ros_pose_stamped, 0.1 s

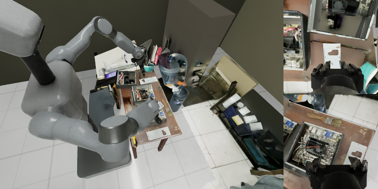R 547 -141 108, 24 18 -95, 40 -91 -7, 89. L 596 373 84, 18 -1 -98, 3 100 0, 31. Camera 325 -527 1024, 16 57 -81, 96 -27 0
right_pose: {position: {x: 0.5466, y: -0.1410, z: 0.1084}, orientation: {x: -0.969, y: -0.198, z: -0.136, w: 0.065}}
right_gripper: {position: 0.0893}
left_pose: {position: {x: 0.5957, y: 0.3725, z: 0.0837}, orientation: {x: 0.015, y: 0.996, z: -0.002, w: 0.091}}
left_gripper: {position: 0.0311}

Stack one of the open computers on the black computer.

right_pose: {position: {x: 0.5331, y: -0.1110, z: 0.1074}, orientation: {x: -0.954, y: -0.253, z: -0.138, w: 0.086}}
right_gripper: {position: 0.0894}
left_pose: {position: {x: 0.5944, y: 0.3621, z: 0.0883}, orientation: {x: 0.018, y: 0.995, z: -0.004, w: 0.099}}
left_gripper: {position: 0.0319}
